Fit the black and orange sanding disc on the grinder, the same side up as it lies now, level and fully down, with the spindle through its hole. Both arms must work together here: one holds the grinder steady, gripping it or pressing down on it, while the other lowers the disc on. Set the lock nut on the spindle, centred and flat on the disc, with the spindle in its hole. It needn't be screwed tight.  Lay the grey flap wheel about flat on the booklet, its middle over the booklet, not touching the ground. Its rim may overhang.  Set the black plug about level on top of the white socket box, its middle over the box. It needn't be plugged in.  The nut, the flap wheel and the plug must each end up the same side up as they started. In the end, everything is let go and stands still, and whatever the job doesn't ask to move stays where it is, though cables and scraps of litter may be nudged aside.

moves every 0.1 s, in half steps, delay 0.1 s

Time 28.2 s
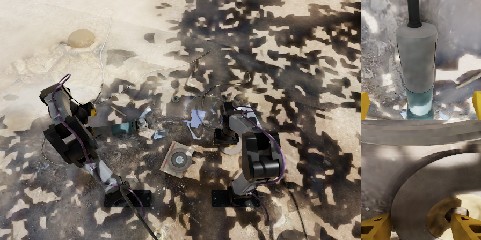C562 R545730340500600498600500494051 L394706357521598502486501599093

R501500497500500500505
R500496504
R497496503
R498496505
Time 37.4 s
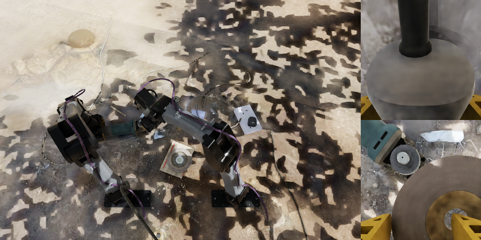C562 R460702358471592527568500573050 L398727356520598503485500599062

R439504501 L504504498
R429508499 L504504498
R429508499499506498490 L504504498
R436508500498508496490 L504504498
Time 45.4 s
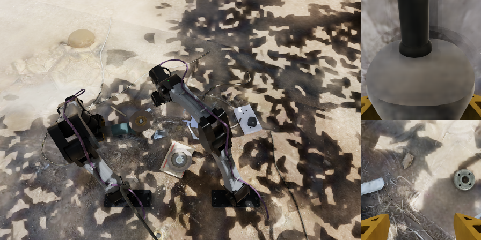C562 R475705392479589540589500546055 L398727356520598503485500599062

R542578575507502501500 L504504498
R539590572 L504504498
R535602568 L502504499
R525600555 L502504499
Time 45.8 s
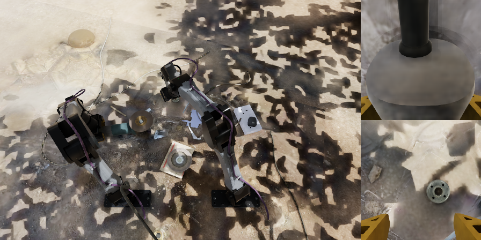C562 R484711402480587544591500542055 L398727356520598503485500599062

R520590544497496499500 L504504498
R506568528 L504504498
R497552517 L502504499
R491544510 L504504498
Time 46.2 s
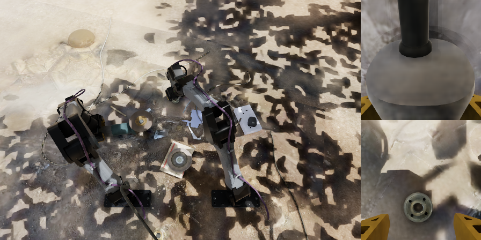C562 R488717407480587544590500543055 L398727356520598503485500599062

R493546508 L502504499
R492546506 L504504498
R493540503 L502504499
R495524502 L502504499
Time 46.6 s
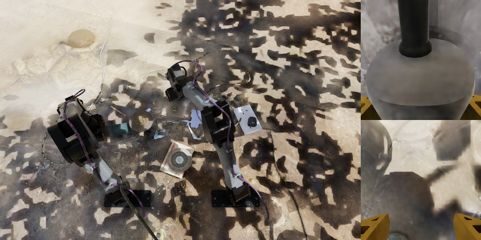C562 R487722407480588542590500544055 L398727356520598503485500599062

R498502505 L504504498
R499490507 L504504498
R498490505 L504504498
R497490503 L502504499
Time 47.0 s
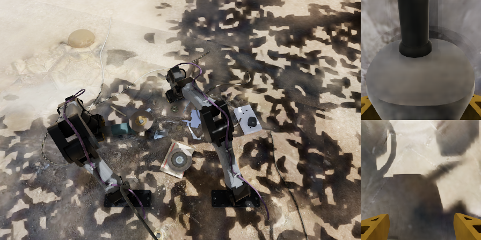C562 R487724407480589542590500544055 L398727356520598503485500599062

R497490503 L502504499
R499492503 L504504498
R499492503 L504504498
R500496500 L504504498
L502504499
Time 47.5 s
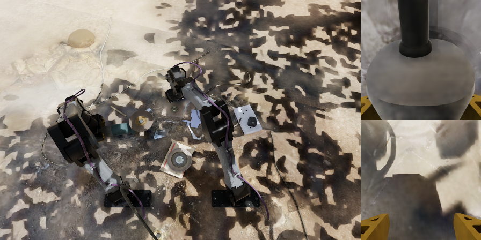C562 R487723408479588543590500544055 L398727356520598503485500599062

L504504498
L504504498
R498498477491498495500 L502504499
R496498456483496490500 L504504498
R493500426471492484500 L504504498
R490506399462490480500 L504504498
R493516396460490479500 L504504498
R500518402462492478500 L504504498
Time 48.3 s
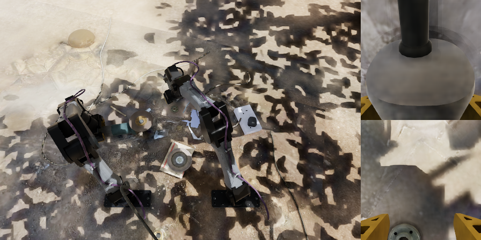C562 R484721400482593533588500548055 L398727356520598503485500599062

R508516429470496483500 L502504499
R515518450476498486500 L504504498
R516524462482500488500 L504504498
R514524467484500489500 L504504498
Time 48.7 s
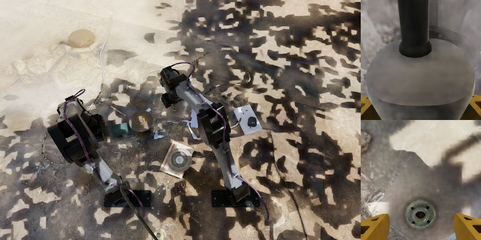C562 R484720395485595526587500550055 L398727356520598503485500599062

R511524471485500491500 L504504498
R512524473487500490500 L504504498
R510520478488500492500 L502504499
R506514484493500494500 L504504498
